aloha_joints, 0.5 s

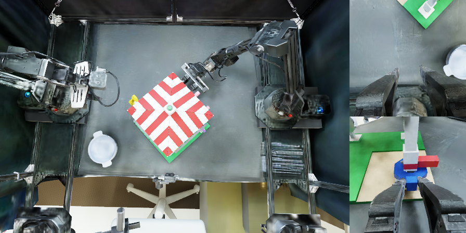R joints -36 34 32 -83 -71 24, 52 -34 42, -65 72 -25, 74 67 -1, 16. L joints -7 -41 41 3 70 -9, -9 258 216, -1 -34 -94, -100 0 1, 31. Camera -218 -22 935, 18 1 -98, 3 -100 0
[-0.130, -0.718, 0.711, 0.058, 1.218, -0.153, 0.51, -0.622, 0.594, 0.556, -1.448, -1.240, 0.414, 0.26]

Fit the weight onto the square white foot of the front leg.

[-0.130, -0.718, 0.711, 0.058, 1.218, -0.153, 0.53, -0.620, 0.624, 0.547, -1.439, -1.242, 0.394, 0.00]
